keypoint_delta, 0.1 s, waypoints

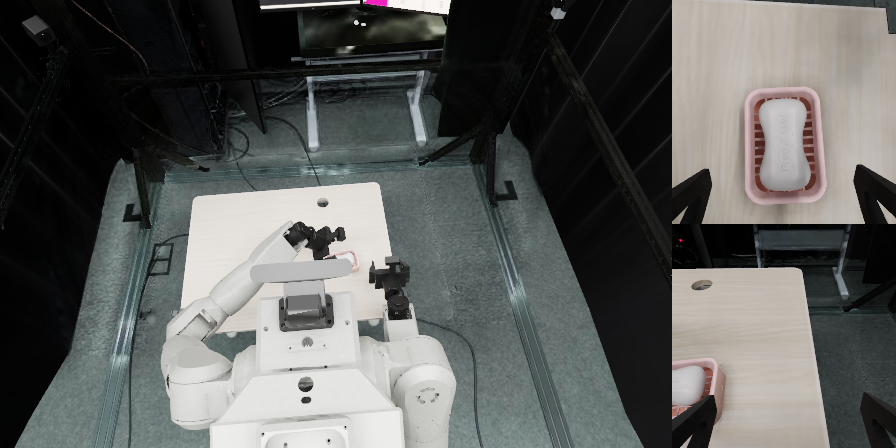R 155 1276 604, -8 37 92, 100 1 8, 89. L -25 1291 658, 57 81 10, 16 1 -99, 89. Camera 1407, -1 86 51, 100 1 0

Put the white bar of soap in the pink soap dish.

R500500500 L494496498501500495497502504
